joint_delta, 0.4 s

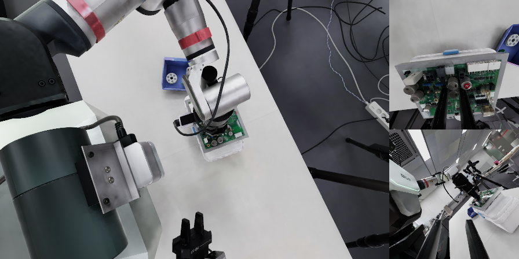R joints 16 -47 27 -90 14 -77 -19, 115 -157 261, 40 88 25, 70 -11 -71, 42. L joints -89 47 -91 -108 -110 -66 14, 295 88 186, 0 -1 -100, 18 98 -1, 18. Camera 182 -23 918, 6 14 -99, 91 -40 0

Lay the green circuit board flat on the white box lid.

R500500500500500500500501 L508494495509493506502482
